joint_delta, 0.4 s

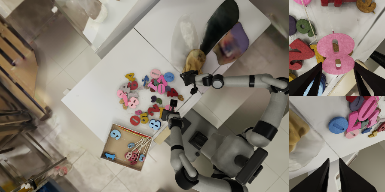R joints -75 74 -84 -118 -49 -3 -37, 455 -223 136, 60 3 -80, 36 88 30, 18. L joints -106 19 -113 -96 100 33 -6, 360 17 74, 9 -19 -98, -88 -47 1, 58. Camera 517 95 1366, 3 -5 -100, -78 -63 0

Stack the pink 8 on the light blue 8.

R500500500500500500500501 L501511513495497509497459
